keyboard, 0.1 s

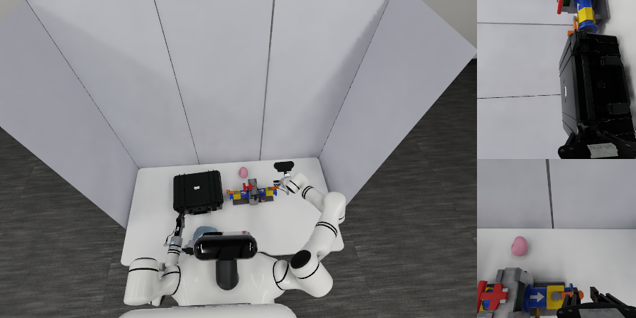R 206 1205 657, -5 86 50, 99 0 11, 25. L -318 1248 494, 6 11 99, 2 99 -11, 13. Camera 1376, -1 83 56, 100 2 0

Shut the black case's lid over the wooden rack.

L> z11
